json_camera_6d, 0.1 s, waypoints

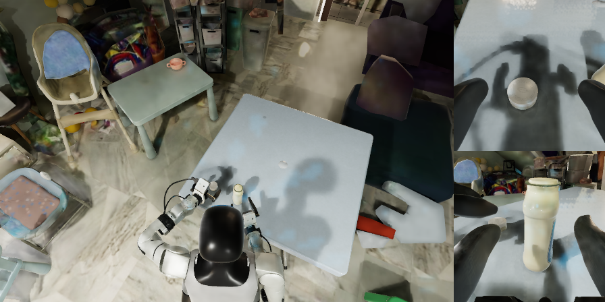R 56 227 1049, -32 -79 52, 95 -26 19, 76. L -69 158 1110, 51 -36 78, 82 47 -32, 77. Camera 1077, -1 -56 -83
{"right": {"position": [0.056, 0.227, 1.049], "rotation": [0.009, -0.556, -0.831, 0.947, -0.262, 0.186], "gripper": 0.076}, "left": {"position": [-0.069, 0.158, 1.110], "rotation": [0.249, -0.803, -0.541, 0.821, 0.471, -0.321], "gripper": 0.077}}

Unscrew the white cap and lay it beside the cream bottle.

{"right": {"position": [0.057, 0.230, 1.048], "rotation": [-0.008, -0.572, -0.820, 0.939, -0.287, 0.191], "gripper": 0.078}, "left": {"position": [-0.073, 0.152, 1.106], "rotation": [0.243, -0.801, -0.547, 0.830, 0.464, -0.310], "gripper": 0.078}}
